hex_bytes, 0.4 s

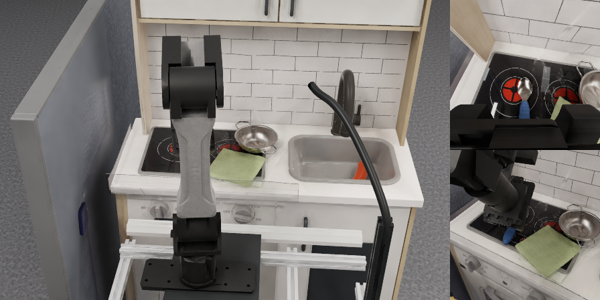R -70 829 1184, -8 76 64, 99 0 12, 39. Camera 914, 0 56 83, 100 0 0

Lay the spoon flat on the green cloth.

80E8038077FB8107FCB8B
